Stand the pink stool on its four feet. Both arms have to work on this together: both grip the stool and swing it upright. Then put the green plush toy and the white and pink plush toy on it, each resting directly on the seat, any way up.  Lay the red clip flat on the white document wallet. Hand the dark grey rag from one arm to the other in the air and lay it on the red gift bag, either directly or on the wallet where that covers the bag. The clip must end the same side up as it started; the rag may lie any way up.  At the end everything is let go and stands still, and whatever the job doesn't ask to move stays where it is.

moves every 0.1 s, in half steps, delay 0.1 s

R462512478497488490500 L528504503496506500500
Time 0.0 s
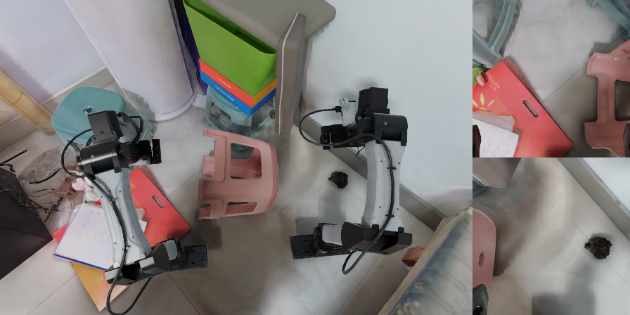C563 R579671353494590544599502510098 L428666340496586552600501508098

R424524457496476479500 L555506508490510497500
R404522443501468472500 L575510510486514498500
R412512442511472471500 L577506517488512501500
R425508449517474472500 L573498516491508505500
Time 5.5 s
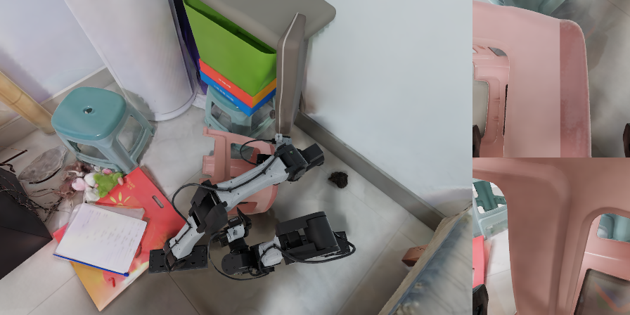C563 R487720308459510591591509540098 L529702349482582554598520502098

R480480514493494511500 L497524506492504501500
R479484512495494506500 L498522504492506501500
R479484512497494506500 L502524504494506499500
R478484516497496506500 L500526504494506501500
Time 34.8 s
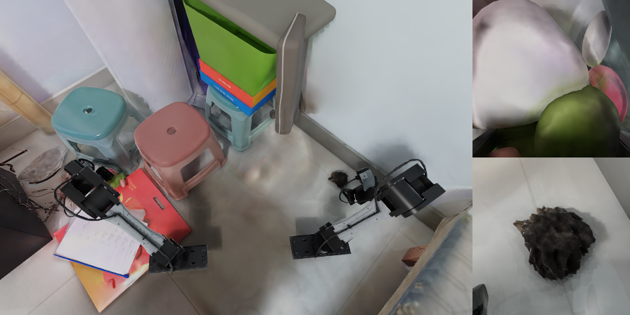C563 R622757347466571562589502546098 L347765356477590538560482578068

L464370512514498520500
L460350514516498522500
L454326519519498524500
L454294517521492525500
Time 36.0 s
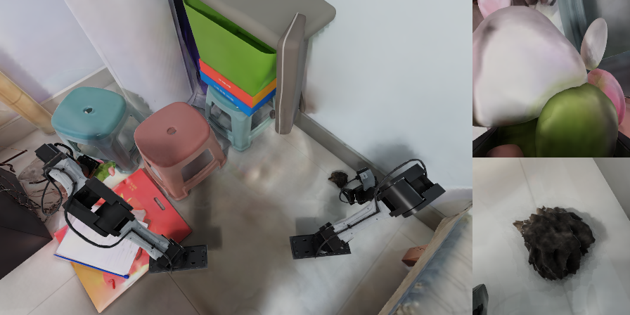C563 R622757347466571562589502546098 L360716345481592534543476587068

L561320517525490509500
L573330532525502511500
L580338541525508511500
L587350550525518513500
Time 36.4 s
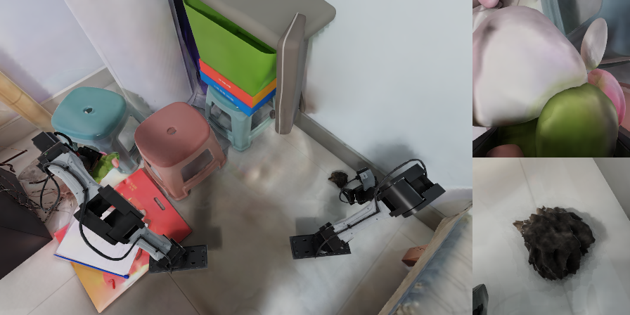C563 R622757347466571562589502546098 L374699346485592537543473586068

L590358556523526513500
L593372565523532513500
L595382569523538515500
L595396571522542517500
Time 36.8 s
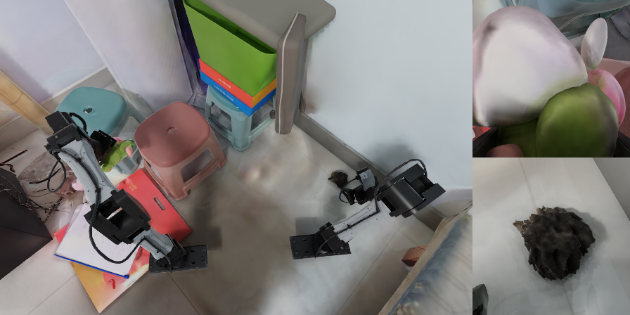C563 R622757347466571562589502546098 L392687356493591541558470576068

L593408571520544516500
L589426570518546516500
L587442570515546514500
L589456570513546513500
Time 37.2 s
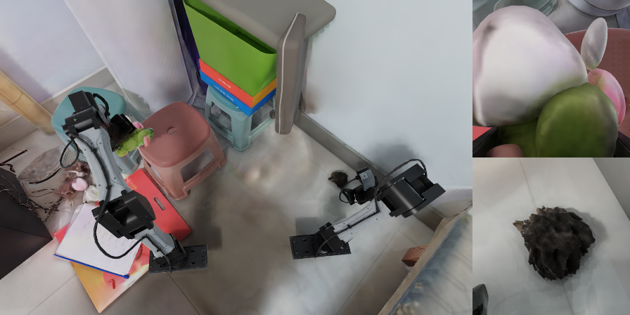C563 R622757347466571562589502546098 L409680366501589545577471557068

L591460570513546513500
L595464567514548516500
L595468565514548516500
L598476561514546518500
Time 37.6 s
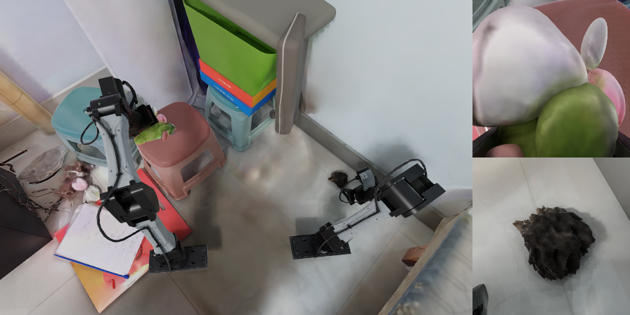C563 R622757347466571562589502546098 L427682377510590542590474534068

L596484559514544518500
L585496552514538518500
L571502550516532518500
L542510539517520514500
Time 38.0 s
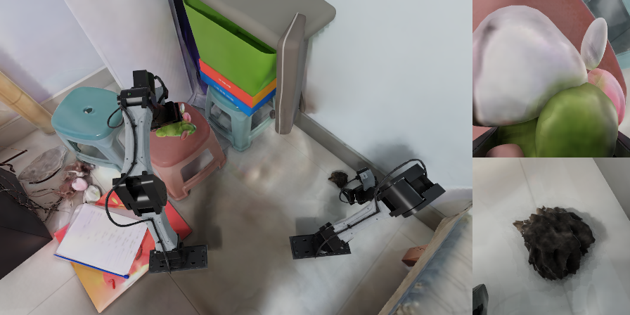C563 R622757347466571562589502546098 L445686384517590539597478510068

L519524524513512511500
L499526512509504509500
L489510509511500507500
L487490509515498508500
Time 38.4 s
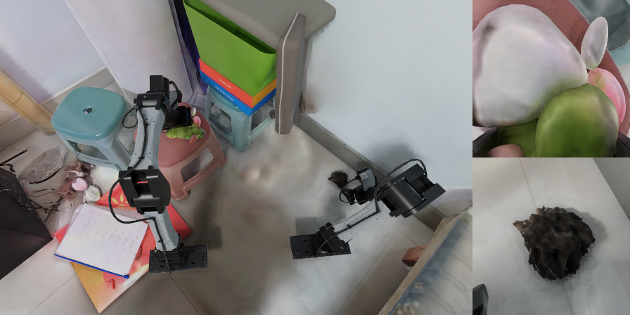C563 R622757347466571562589502546098 L449696387517591538598480504068

L487492505511496507500
L487490505509496505500
L487492505508496505500
L489492505508496505500
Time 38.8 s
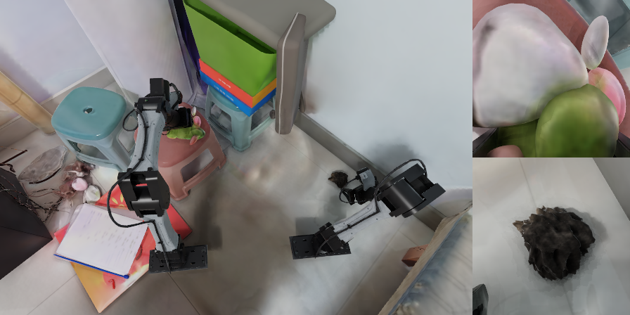C563 R622757347466571562589502546098 L449696387517590541598480503067

L489492505505496507500
L487490505505496507500
L487490505505496507500
L489490505505496507500
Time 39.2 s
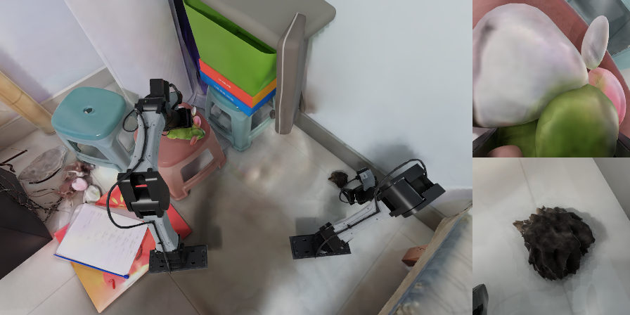C563 R622757347466571562589502546098 L449696387517589542598480503067

L487490505503496506500
L487492505503496506500
L489490505504496504500
L489490505504496504500
L489492505504496504500
L489492505504496504500
L492492503
L494492501
L498494502
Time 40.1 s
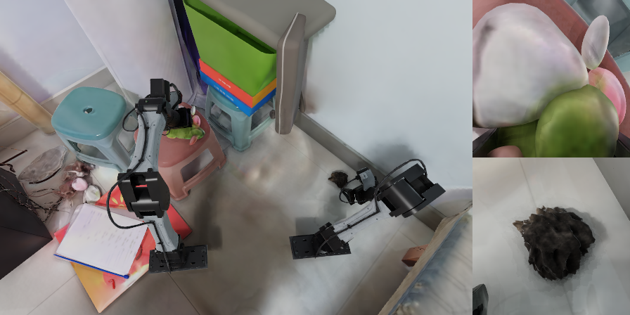C563 R622757347466571562589502546098 L448696387515589543598482503067

L500494502
L500494500
L500494500
L500494500
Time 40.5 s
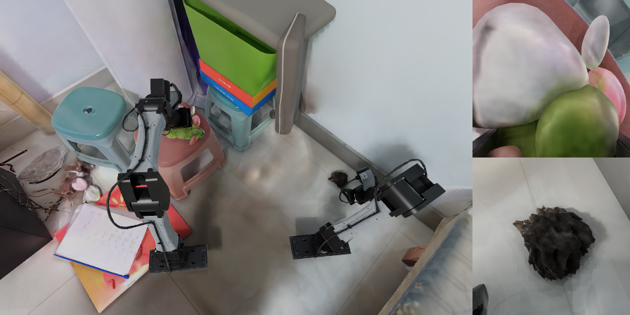C563 R622757347466571562589502546098 L448696387514589543598482504067

L502494500
L502494500
L502494500
L502494500
L502496500
L502496500
L502496500502502498528
L502496500502502498528
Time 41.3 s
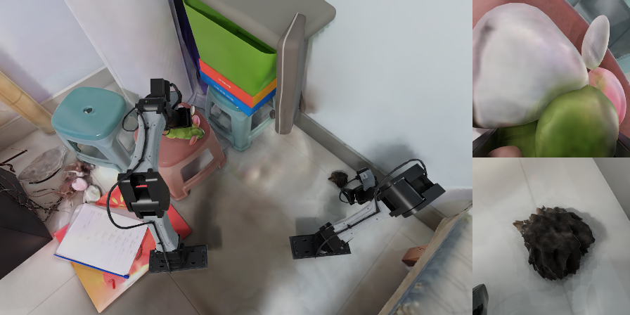C563 R622757347466571562589502546098 L447696387513589543598483504080

L504496500500502498515
L506496501
L506496501
L504496500
L504496500
L504494500
L504472500
L504454500
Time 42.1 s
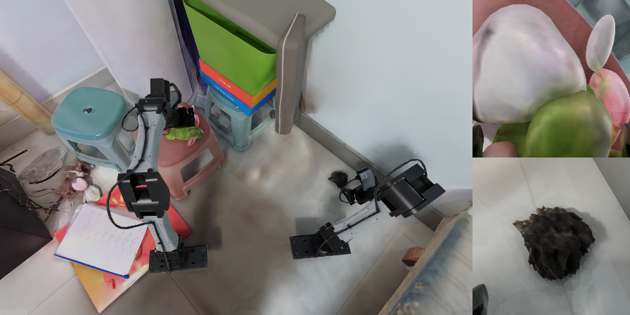C563 R622757347466571562589502546098 L447695387513590542599484504094

L501438506
L501442508
L489462507496498496500
L475478507492494495500
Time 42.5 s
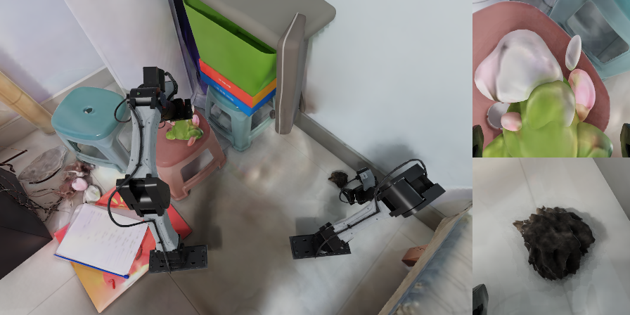C563 R622757347466571562589502546098 L447679386513588546599483504094

L438502495487482491500
L407518490487472487500
L384536477484464484500
L379544468484460482500
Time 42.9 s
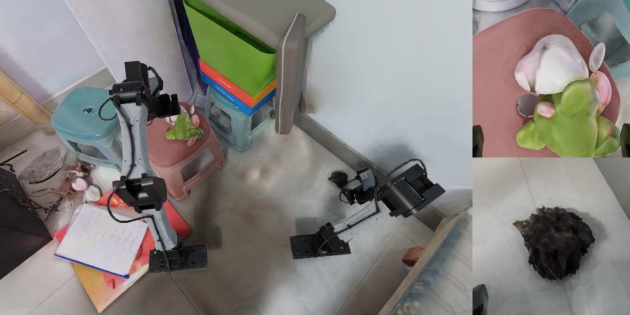C563 R622757347466571562589502546098 L432676383510589545596480518094

L386556459482460480500
L391562452482462480500
L395556450488462483500
L397550448494462485500
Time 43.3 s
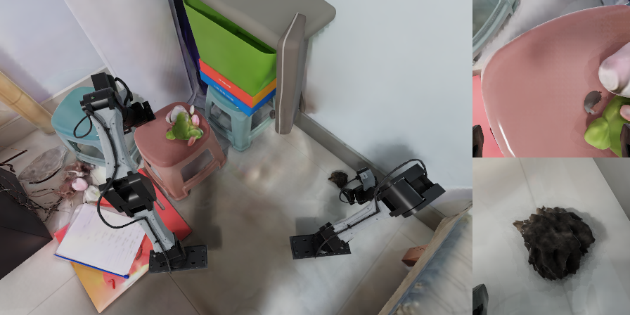C563 R622757347466571562589502546098 L410685376507592539588476542094

L400552445493464487500
L402556443493466491500
L403566445495468493500
L405574445492468497500
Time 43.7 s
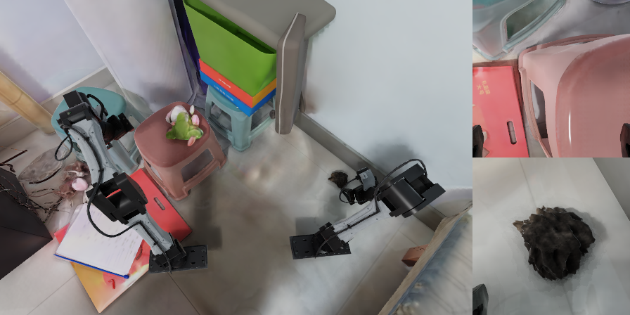C563 R622757347466571562589502546098 L391693367501593538577475559094

L405578447492470499500
L405582449492470503500
L401592451489472507500
L401604451485472508500
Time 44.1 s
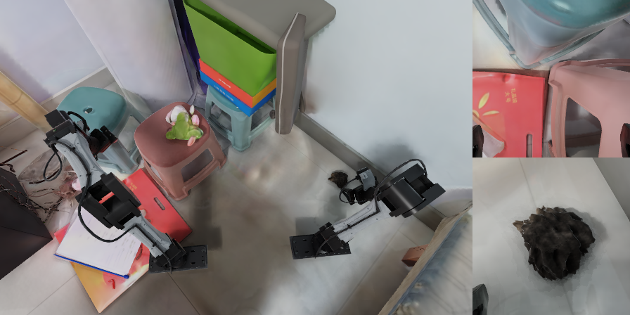C563 R622757347466571562589502546098 L374702360492592538567477570094

L400616455483474508500
L402632455479474508500
L404642455479474508500
L405642453479474510500
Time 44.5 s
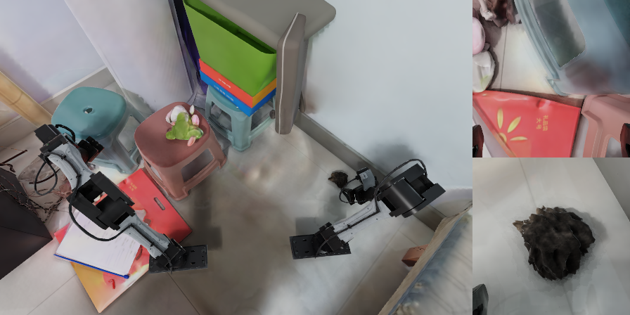C563 R622757347466571562589502546098 L355715356478591535559484579094

L407640453481472510500
L409642452481472510500
L421638453481474508500
L431636454481476506500
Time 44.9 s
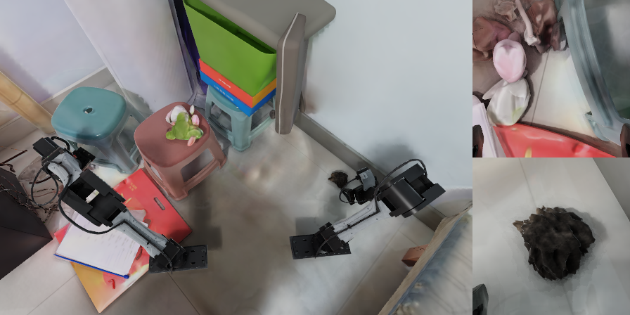C563 R622757347466571562589502546098 L338730353464588530550492586094

L450626462484480502500
L461616472486484500500
L472598477488488499500
L476582483490490499500
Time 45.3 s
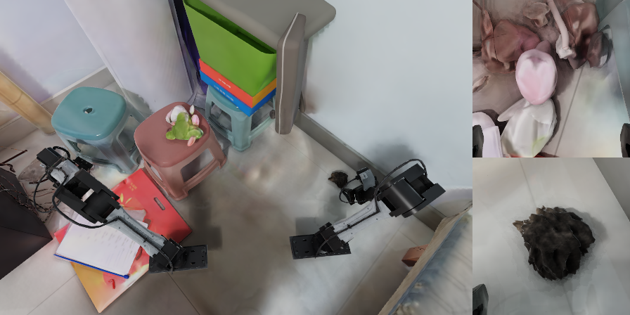C563 R622757347466571562589502546098 L330744350459588523545497590094

L479560486494490499500
L481544488496492500500
L487536489496492500500
L491534489496494500500
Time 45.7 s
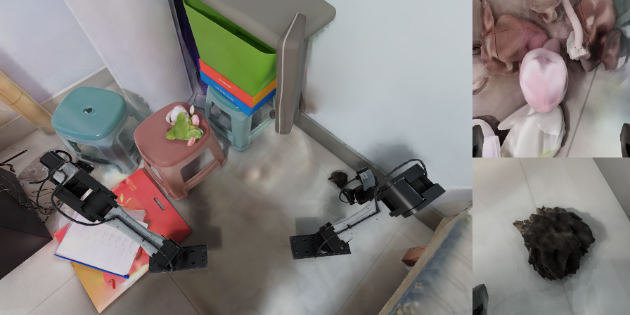C563 R622757347466571562589502546098 L328747349458588522543498590094

L495534489494494497500
L497536490494494497500
L499536490494494497500
L499538488494496495500
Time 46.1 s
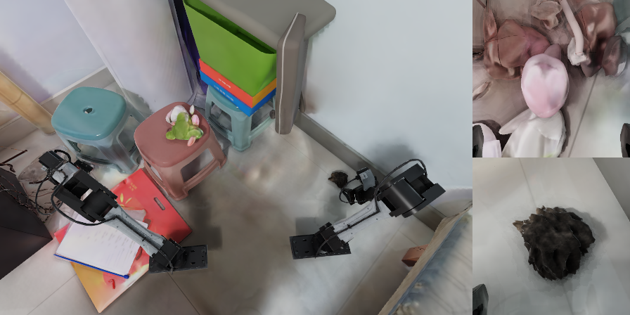C563 R622757347466571562589502546098 L327748349457588521542498591094

L501532490494496495500
L499518494
L498504496
L498496500
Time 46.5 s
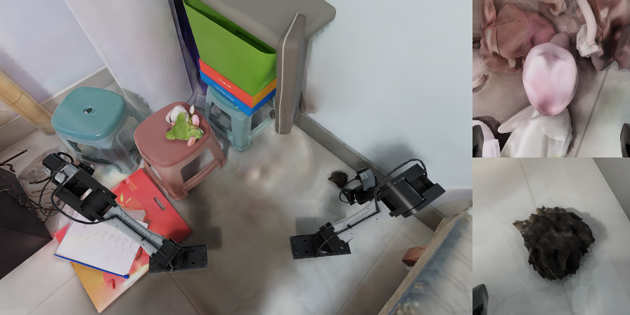C563 R622757347466571562589502546098 L327752348459589519541500591094

hold
hold
hold
hold
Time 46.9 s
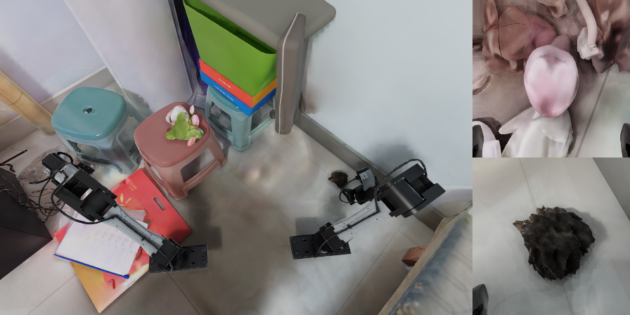C563 R622757347466571562589502546098 L327752348458589519540500591094

hold
L490524501500512500494
L479550504500524500494
L483550504500524500489
L491560507498522496492
L492550519502520498500
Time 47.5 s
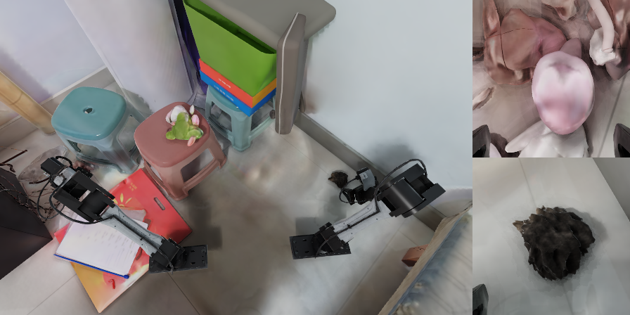C563 R622757347466571562589502546098 L323759346459589519545502589081

L487546527504520498500
L494534519504516498500
L496530516502512498500
L494526515504508498500
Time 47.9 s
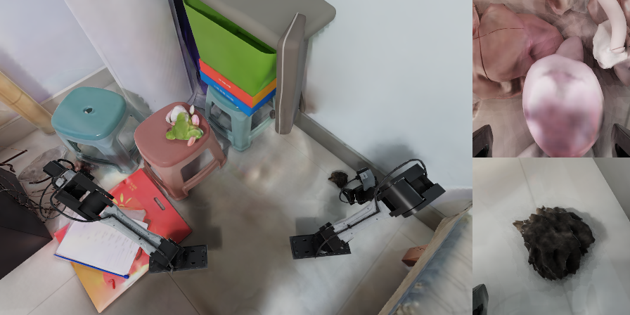C563 R622757347466571562589502546098 L321764348460589521550502587081

L494524517504508498500
L498526516504508498500
L498526514502508498500
L498524514502506498500
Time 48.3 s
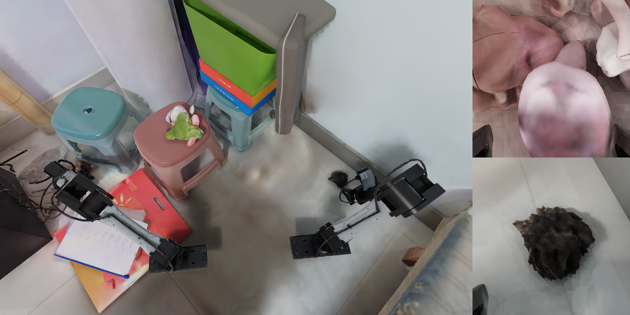C563 R622757347466571562589502546098 L319767349460589522550502586081

L498524514504506498500
L501522512502506498500
L503518512502506498500
L503512510504506498500
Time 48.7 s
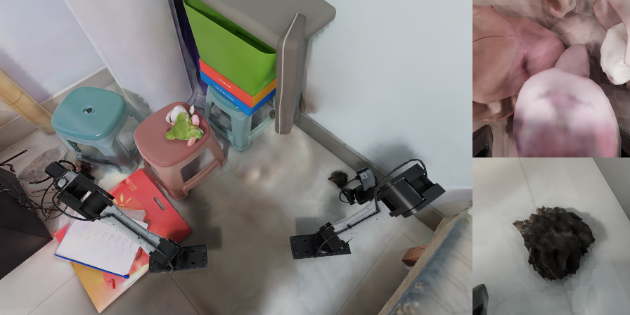C563 R622757347466571562589502546098 L318769350460589522550502586081

L505510511504506498500
L505510509502506498500
L505510509502506496500
L505510509502506498500
L507508507502506498500
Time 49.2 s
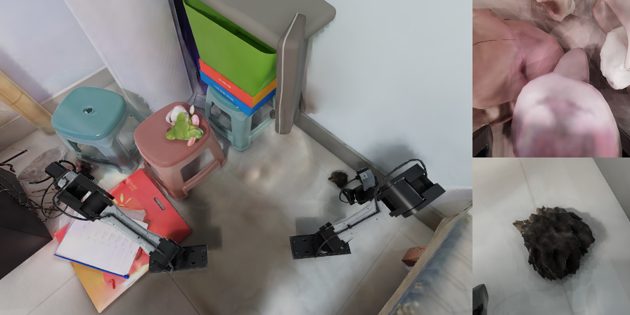C563 R622757347466571562589502546098 L318770351460589523551501586081

L508508505
L508508503
L506508499
L506508499
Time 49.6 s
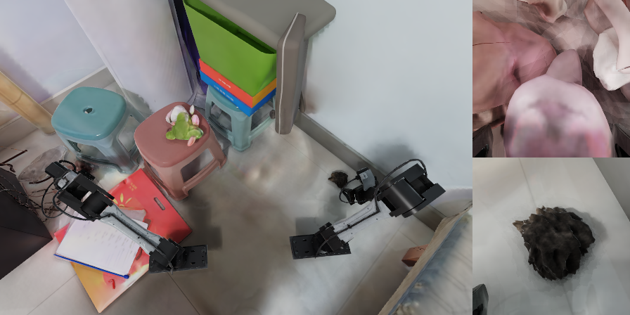C563 R622757347466571562589502546098 L318770351460589524553500585081

L504506498
L504506496
L504506496
L504506496
L504504498
hold
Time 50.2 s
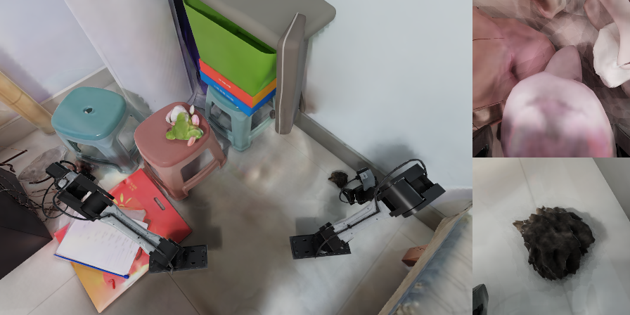C563 R622757347466571562589502546098 L319771351461589524553500585081

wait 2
L500500500500500500494
L500500500500500500494
L500500500500500500488
L500500500500500500488
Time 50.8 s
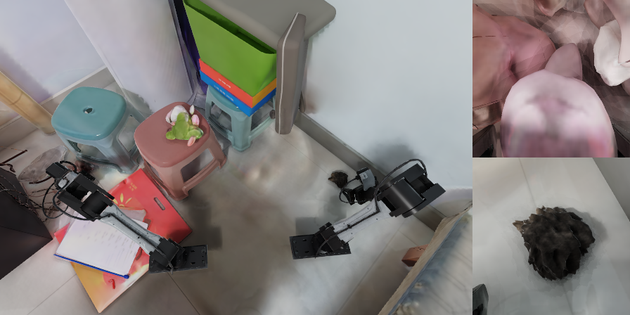C563 R622757347466571562589502546098 L319771351461589524553500585071

L500500500500500500488
L500500500500500500488
L500500500500500500488
L500500500500500500488
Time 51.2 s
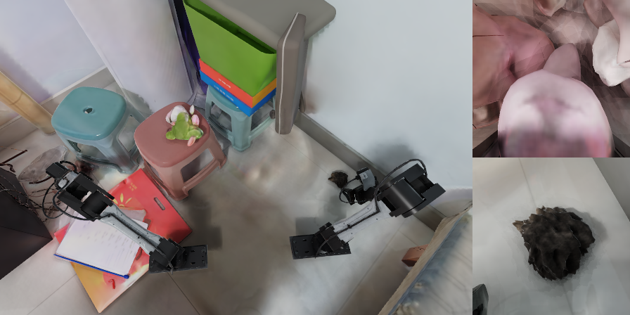C563 R622757347466571562589502546098 L319771351461589524553500585052

L500500500500500500488
L500500500500500500488
L500500500500500500488
L500500500500500500494
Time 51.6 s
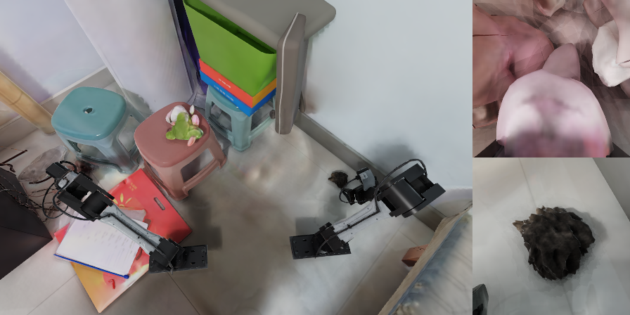C563 R622757347466571562589502546098 L319771351461589524553500585046

L500500500500500500494
L500500500500500500494
L500500500500500500504
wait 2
L496494504
L491488505502500502500
L489476507
L487466509503500506500
L485452508505500509500
L485438508507500509500
L487420509507500511500
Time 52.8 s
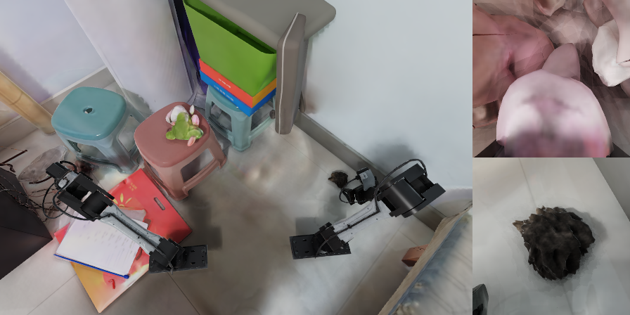C563 R622757347466571562589502546098 L319771351461589524553500585046

L487402509509500513500
L483380512510500515500
L476362515512500517500
L476342515512498517500
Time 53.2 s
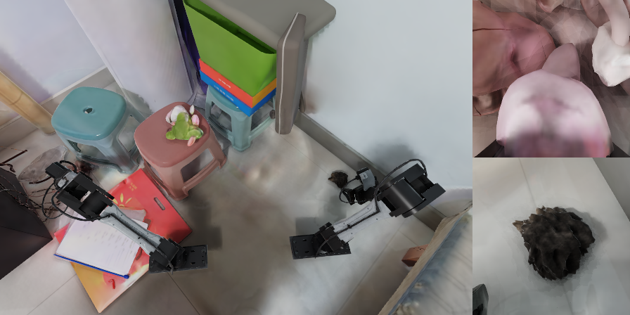C563 R622757347466571562589502546098 L319766351460588525553500585046

L481336512510498515500
L487320505513494511500
L492304501515492510500
L498288498521484508500
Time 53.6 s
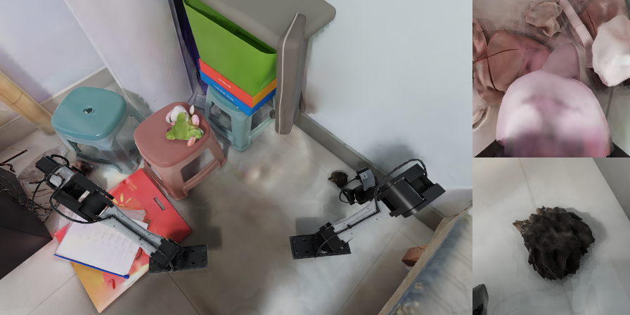C563 R622757347466571562589502546098 L322751349462589524552500585046

L502274496527478507500
L519276494530476505500
L531284493532476504500
L548298499530482501500
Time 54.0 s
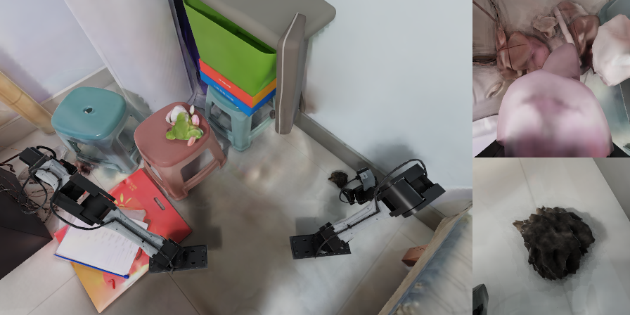C563 R622757347466571562589502546098 L327728347464589526544492590046

L562310505528486501500
L574322518524494501500
L585328528522500502500
L600338545522510504500
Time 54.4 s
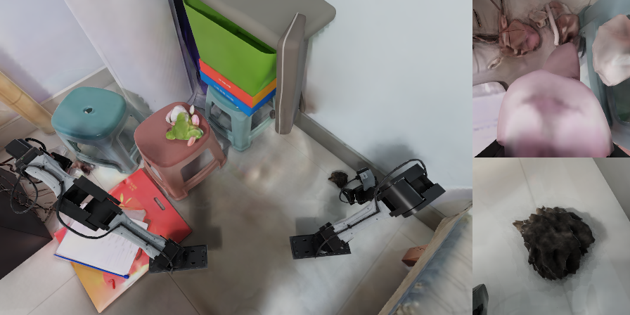C563 R622757347466571562589502546098 L339709345469590529538484591046

L607348554519516506500
L610362559515524508500
L612372563513530509500
L615388567511536513500
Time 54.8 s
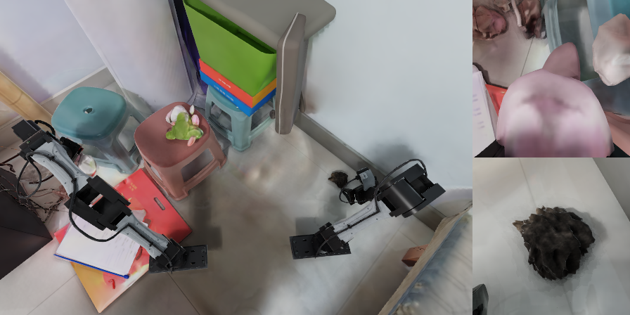C563 R622757347466571562589502546098 L357696355476591535549481585046

L617396571508542515500
L617408569508546517500
L611414569508548519500
L610428565506548519500
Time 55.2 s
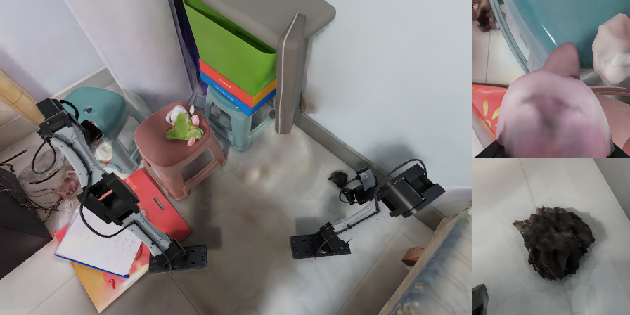C563 R622757347466571562589502546098 L376691368483591539568483571046

L606432562506550521500
L606450562504548521500
L602464560502548522500
L602480558500546522500
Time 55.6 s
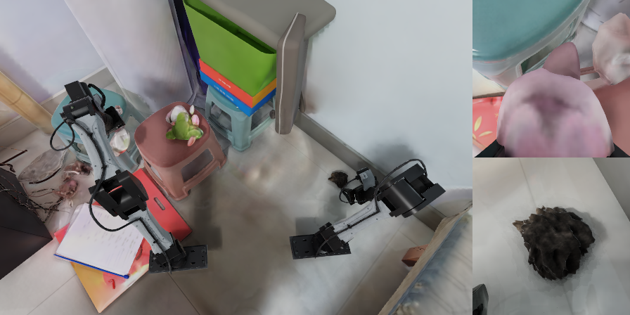C563 R622757347466571562589502546098 L395686380489589544586487549046

L598494557498546522500
L585510552498540520500
L573518550500536520500
L547526531502524516500
